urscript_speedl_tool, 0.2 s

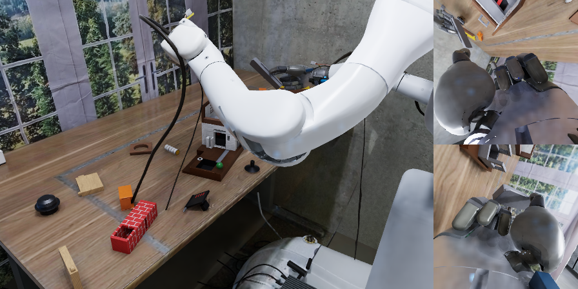R 197 367 1212, -95 13 -30, 17 -58 -80, 52, tips -75 -130 231, -74 -195 231, -38 -144 129, -10 -143 128, 2 -156 117. L -23 253 1000, 59 65 48, -74 19 65, 57, tips -71 130 224, -70 199 225, -30 148 125, -9 148 127, 6 160 114. Camera 550, 0 48 88, 100 0 0

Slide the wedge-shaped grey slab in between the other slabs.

speedl(in_tool([-0.045, 0.028, 0.034, -0.36, -0.29, 0.03]), a=5) # right
rq_move(156) # right
set_thumb([0.000, 0.000, 0.000]) # right
set_index([0.000, 0.000, 0.000]) # right
set_middle([0.000, 0.000, 0.000]) # right
set_ring([0.000, 0.000, 0.000]) # right
set_little([0.000, 0.000, 0.000]) # right
speedl(in_tool([-0.117, 0.042, 0.063, 0.21, -0.36, -0.23]), a=5) # left
rq_move(79) # left
set_thumb([-0.005, -0.010, 0.000]) # left
set_index([-0.005, 0.012, 0.000]) # left
set_middle([0.000, 0.000, 0.000]) # left
set_ring([0.000, 0.000, 0.000]) # left
set_little([0.000, 0.000, 0.000]) # left
